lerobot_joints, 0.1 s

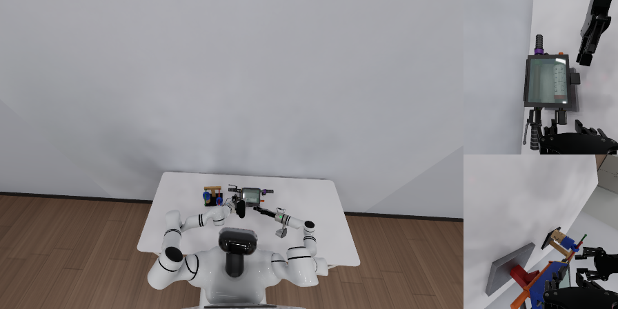R joints 5 107 -81 -57 105 72 -232, 364 -159 144, 50 80 -34, -35 55 76, 36. L joints -51 -109 139 98 -13 -70 10, 407 -28 165, 59 -31 -75, -78 4 -63, 37. Camera -102 11 1281, 63 -1 -78, -1 -100 0
{"right_j1.pos": 4.6, "right_j2.pos": 106.8, "right_j3.pos": -80.8, "right_j4.pos": -57.4, "right_j5.pos": 104.7, "right_j6.pos": 72.4, "right_j7.pos": -232.4, "right_grip.pos": 62, "left_j1.pos": -51.3, "left_j2.pos": -108.6, "left_j3.pos": 138.6, "left_j4.pos": 97.7, "left_j5.pos": -13.0, "left_j6.pos": -69.8, "left_j7.pos": 10.5, "left_grip.pos": 62}

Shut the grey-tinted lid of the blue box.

{"right_j1.pos": 3.5, "right_j2.pos": 105.8, "right_j3.pos": -80.4, "right_j4.pos": -58.1, "right_j5.pos": 105.2, "right_j6.pos": 73.5, "right_j7.pos": -232.1, "right_grip.pos": 64, "left_j1.pos": -51.3, "left_j2.pos": -108.6, "left_j3.pos": 138.6, "left_j4.pos": 97.7, "left_j5.pos": -13.0, "left_j6.pos": -69.8, "left_j7.pos": 10.5, "left_grip.pos": 62}
